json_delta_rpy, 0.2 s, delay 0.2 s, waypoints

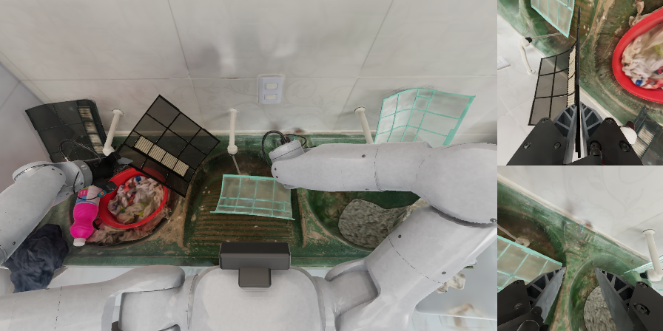R 420 -136 211, 57 -23 -79, 23 -88 42, 45. L 402 417 225, 67 -35 -66, -25 73 -64, 3. Camera 4 2 889, 49 3 -87, 1 -100 -2

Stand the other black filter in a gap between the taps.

{"right": {"position": {"x": -58.9, "y": 79.8, "z": -4.4}, "rotation": {"roll": 8.4, "pitch": 8.8, "yaw": 22.4}, "grip": 0.55}, "left": {"position": {"x": 60.4, "y": 18.8, "z": 46.9}, "rotation": {"roll": 16.1, "pitch": -3.8, "yaw": -22.7}, "grip": 0.00}}
